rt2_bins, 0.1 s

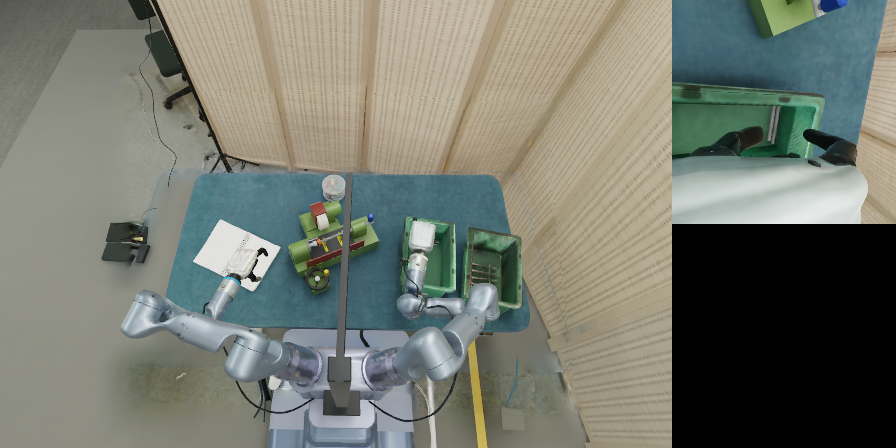R 461 -245 225, 42 2 -91, 91 4 42, 40, tips -3 100 113, -21 134 132, -26 79 87, -42 75 79, -59 69 78. L 332 285 210, 18 -44 -88, 92 -24 31, 71, tips 5 77 131, 21 138 146, 30 69 105, 44 68 91, 58 62 77. Camera -152 -7 1407, 48 3 -88, 3 -100 -2

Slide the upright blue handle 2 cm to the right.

0 134 138 126 128 130 131 180 128 129 127 128 127 128 128 128 128 128 128 128 128 128 128 128 120 125 130 133 123 103 128 129 127 128 126 128 128 128 128 128 128 128 128 128 128
